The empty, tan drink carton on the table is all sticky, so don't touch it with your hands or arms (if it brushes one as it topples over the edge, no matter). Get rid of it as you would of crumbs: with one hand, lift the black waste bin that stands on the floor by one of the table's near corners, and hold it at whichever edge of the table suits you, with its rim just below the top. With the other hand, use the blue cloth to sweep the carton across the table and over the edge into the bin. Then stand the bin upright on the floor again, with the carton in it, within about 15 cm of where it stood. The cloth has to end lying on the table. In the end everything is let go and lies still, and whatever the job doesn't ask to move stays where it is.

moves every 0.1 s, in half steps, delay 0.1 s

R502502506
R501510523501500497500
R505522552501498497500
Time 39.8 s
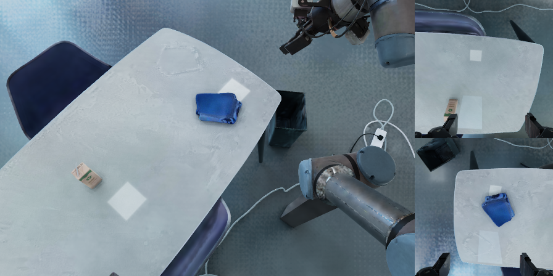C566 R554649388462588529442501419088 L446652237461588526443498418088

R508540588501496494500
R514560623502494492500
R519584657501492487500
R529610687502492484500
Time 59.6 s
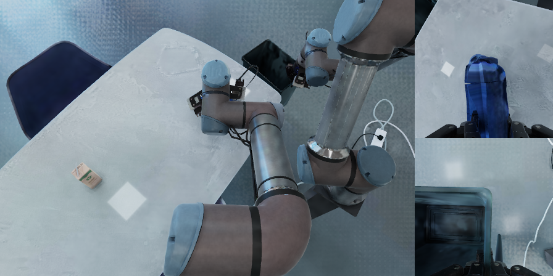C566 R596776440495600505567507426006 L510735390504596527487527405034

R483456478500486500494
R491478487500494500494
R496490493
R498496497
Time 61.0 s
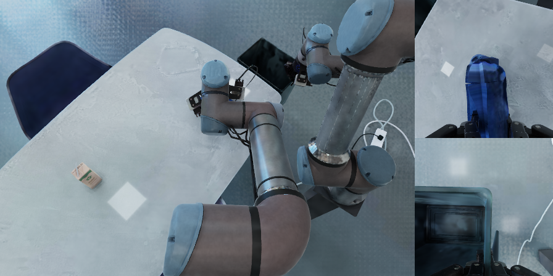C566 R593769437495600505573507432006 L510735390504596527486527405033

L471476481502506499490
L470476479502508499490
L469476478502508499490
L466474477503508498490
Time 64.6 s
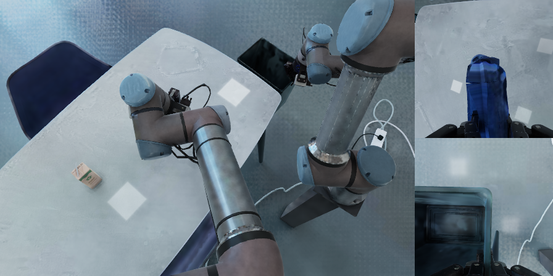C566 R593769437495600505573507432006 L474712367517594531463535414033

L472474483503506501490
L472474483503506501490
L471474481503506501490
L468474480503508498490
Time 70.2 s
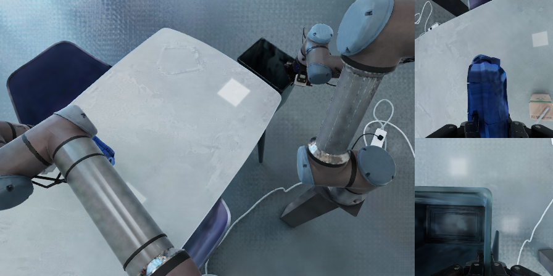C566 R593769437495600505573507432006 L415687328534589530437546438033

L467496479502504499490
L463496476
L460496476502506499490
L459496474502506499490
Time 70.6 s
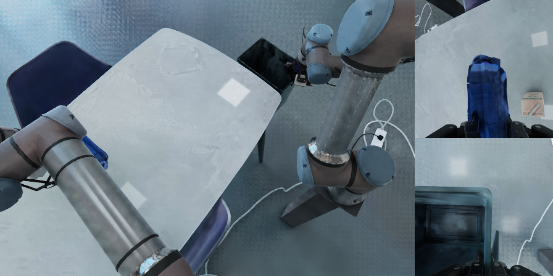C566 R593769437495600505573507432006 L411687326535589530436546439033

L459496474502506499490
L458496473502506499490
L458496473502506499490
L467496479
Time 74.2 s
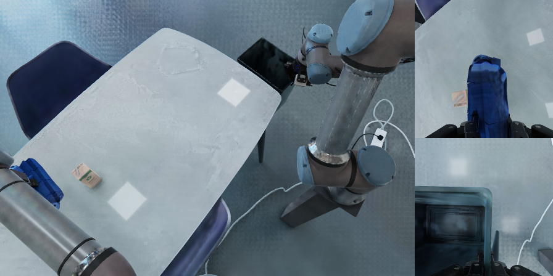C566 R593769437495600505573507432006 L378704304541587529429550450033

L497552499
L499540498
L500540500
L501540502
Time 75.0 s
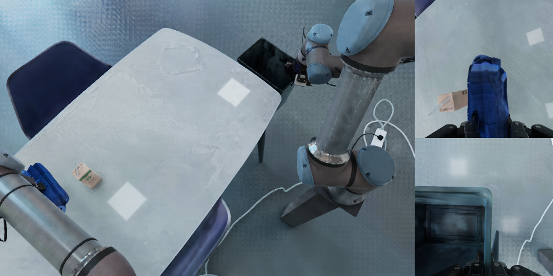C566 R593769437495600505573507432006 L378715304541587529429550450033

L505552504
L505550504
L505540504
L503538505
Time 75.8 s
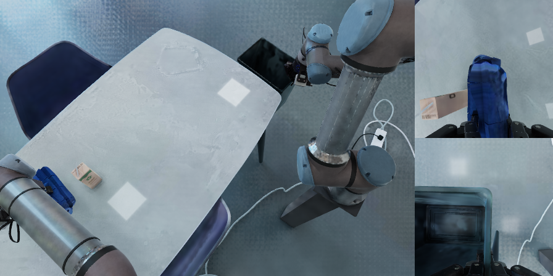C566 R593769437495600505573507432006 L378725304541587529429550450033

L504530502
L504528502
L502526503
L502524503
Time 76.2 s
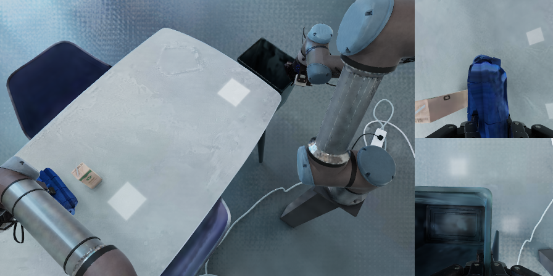C566 R593769437495600505573507432006 L378728304541587529429550450033

L502522503
L502518503
L504518502
L504516502
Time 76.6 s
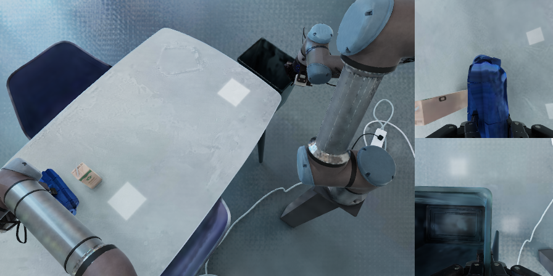C566 R593769437495600505573507432006 L378731304541587529429550450033

L504514502
L502514503
L502512503
L502512503
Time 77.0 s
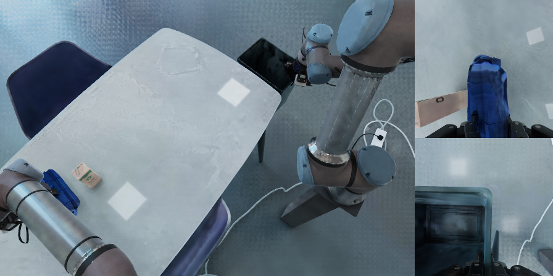C566 R593769437495600505573507432006 L379732305541587529429550450033

L501510502
L503510501
L503510501
L503510501
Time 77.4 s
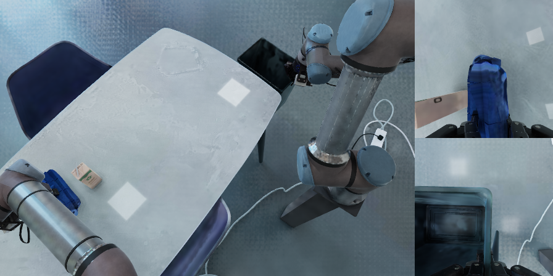C566 R593769437495600505573507432006 L379733305541587529429550450033

L501510502
L502510503
L502510503
L502510503
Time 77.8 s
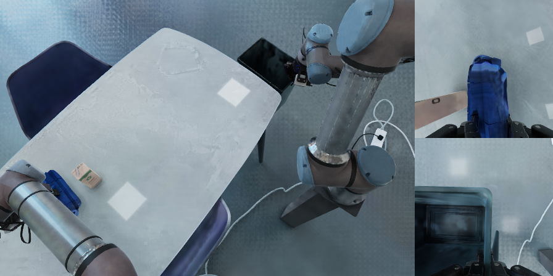C566 R593769437495600505573507432006 L379734305541587529429550450033

L502508503
L503506501
L503506501
L503504501
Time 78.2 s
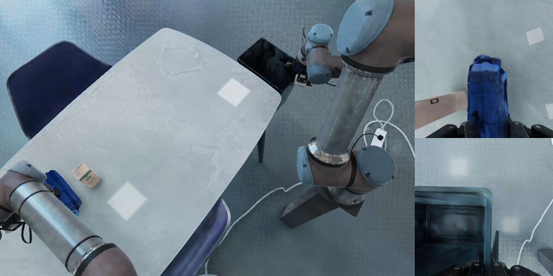C566 R593769437495600505573507432006 L379735305541587529429550450033

hold
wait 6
R498500497 L502510503
R495500496 L507520507
R493500493 L512530511
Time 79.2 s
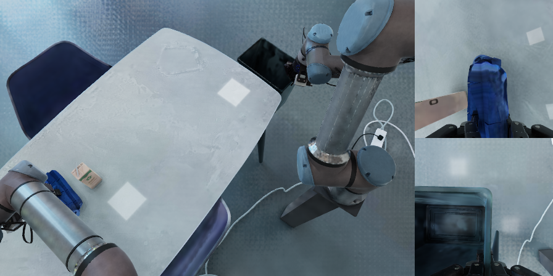C566 R593769437495600505573507432006 L379736305541587529429550450033

R494500494 L511528510
R493500493 L518526512
R493500493 L523524516
R493500493 L529522522
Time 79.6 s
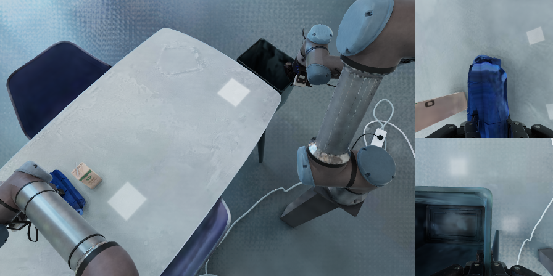C566 R593769436495600505573507432006 L381739306541587529429550450033

R492498491 L533520524
R492498491 L535516527
R492498491 L535514527
R493500493 L527510523
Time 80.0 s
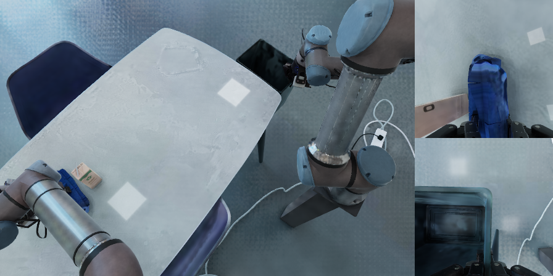C566 R592769435495600505573507432006 L384742309541586529430550450033

R494500494 L530506524
R494500494 L531502525
R494500494 L534500526
R493500493 L536498529
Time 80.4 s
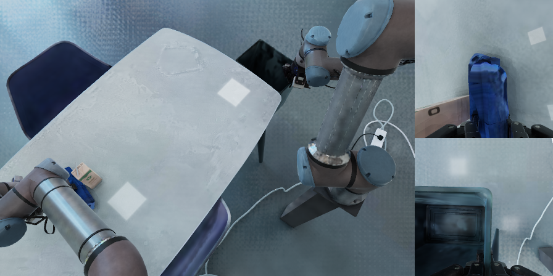C566 R591769434495600505573507432006 L388744312541586529430550450033

R493500493 L539496530
R493500493 L539496530
R493500493 L539496530
R494500494 L539496530
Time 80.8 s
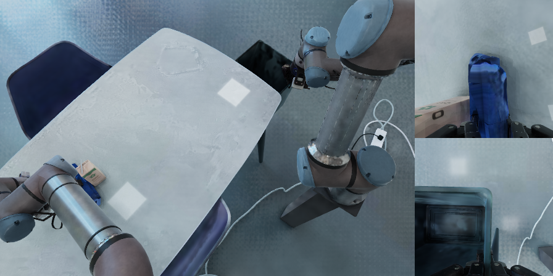C566 R590769433495600505573507432006 L392744315541587529430550450033

R495498496 L539496530
R496498498 L539496530
L539496530
L539496530
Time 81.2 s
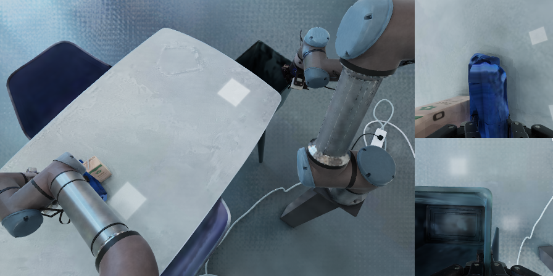C566 R590769433495600505573507432006 L397744319541587529429550450033

L540496531
L540496531
L540496531
L539496530
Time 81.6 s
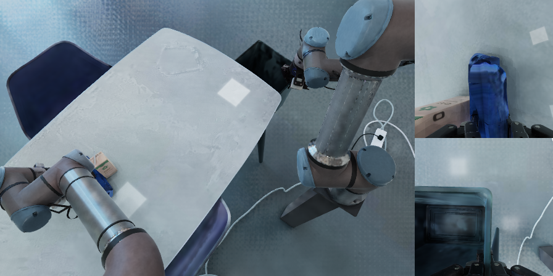C566 R589769433495600505573507432006 L402744322541587529429550450033

L539496530
L539496530
L539496530
L539496530
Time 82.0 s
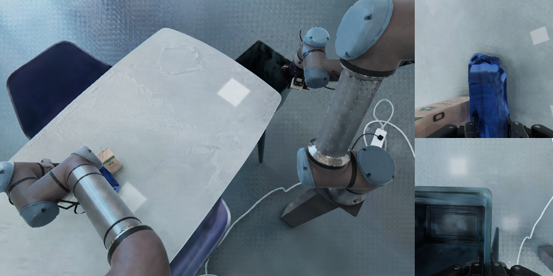C566 R589769433495600505573507432006 L406744326541587529429550450033

L539496530
L540496531
L540496531
L539496530
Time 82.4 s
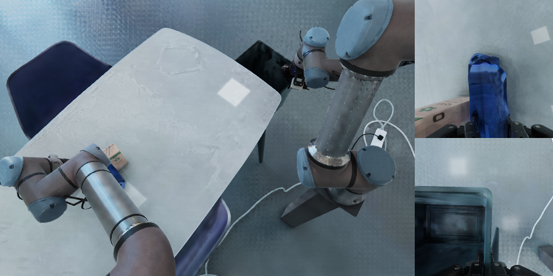C566 R589769433495600505573507432006 L411744330541587529429550450033

L539496530
L539496530
L539496530
L539496530
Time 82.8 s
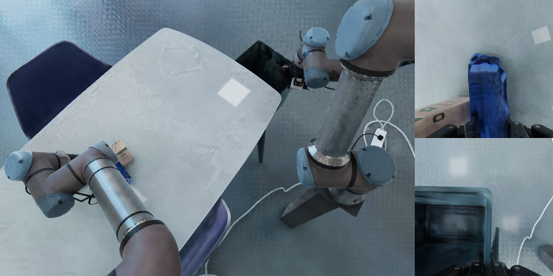C566 R589769433495600505573507432006 L416744333541587529429550450033

L540496531
L540496531
L540496531
L539496530
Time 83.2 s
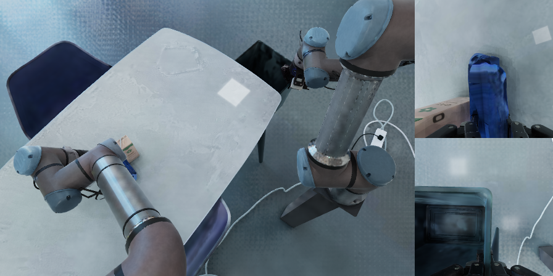C566 R589769433495600505573507432006 L421744337541587529429550450033

L539496530
L539496530
L539496530
L539496530
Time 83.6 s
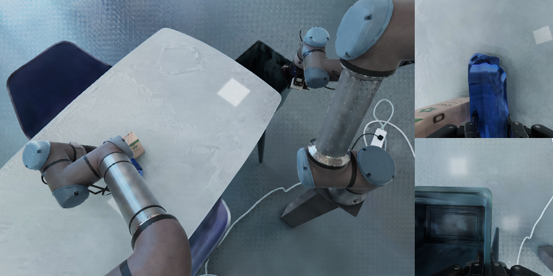C566 R589769433495600505573507432006 L425744340541587529429550450033

L540496531
L540496531
L540496531
L539496530
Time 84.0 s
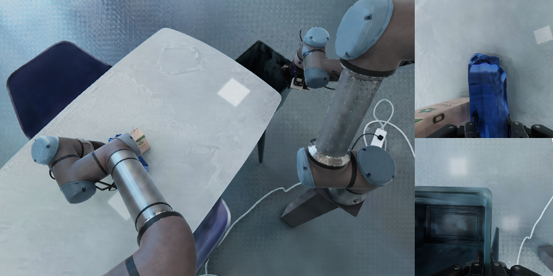C566 R589769433495600505573507432006 L430744344541587529429550450033

L539496530
L539496530
L539496530
L539496530
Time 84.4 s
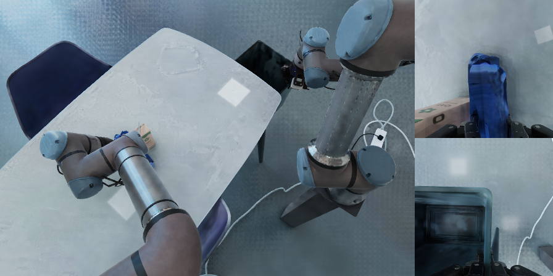C566 R589769433495600505573507432006 L435744348541587529429550450033

L539496530
L540496531
L540496531
L537496531
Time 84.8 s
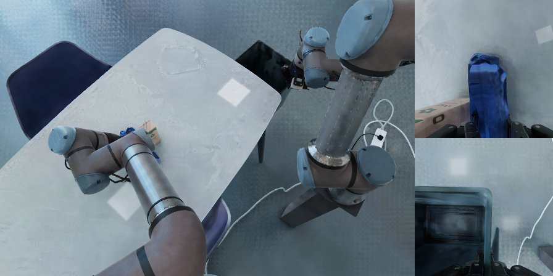C566 R589769433495600505573507432006 L439744351541587529429550450033

L537498531
L537498531
L539498530
L539498530
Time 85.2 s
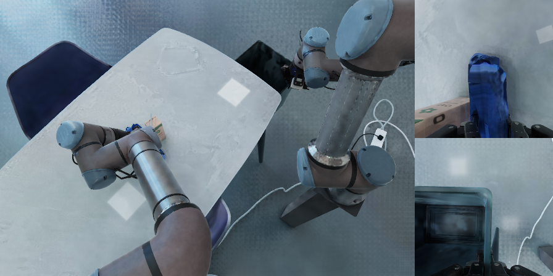C566 R589769433495600505573507432006 L444743355541587529429550450033

L539498530
L539498530
L539498530
L539500530
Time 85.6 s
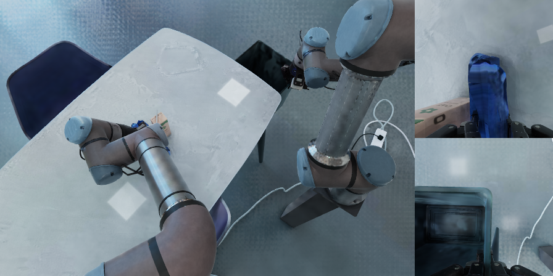C566 R589769433495600505573507432006 L449743358541587529429550450033

L539500530
L539500530
L539502530
L539502530
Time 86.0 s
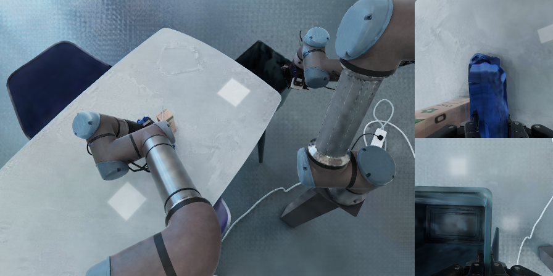C566 R589769433495600505573507432006 L453743362541586529429550450033

L539502530
L539502530
L539500530
L537500531
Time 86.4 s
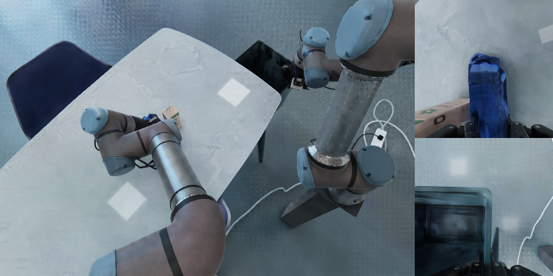C566 R589769433495600505573507432006 L458743365541587529429550450033

L537500531
L537500531
L538500532
L538500532
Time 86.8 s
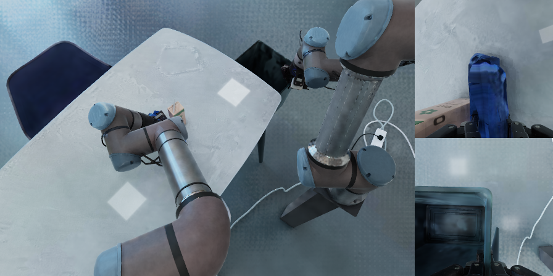C566 R589769433495600505573507432006 L463743369541587529429550450033

L538500532
L538500532
L538500532
L537500531
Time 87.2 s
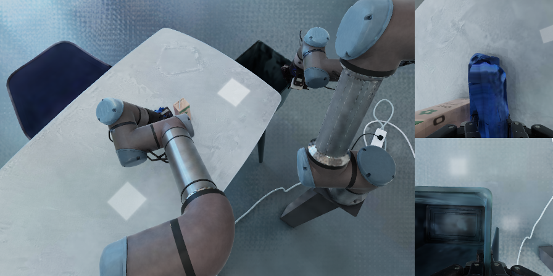C566 R589769433495600505573507432006 L467743373541587529429550450033

L537500531
L537500531
L538500532
L538500532
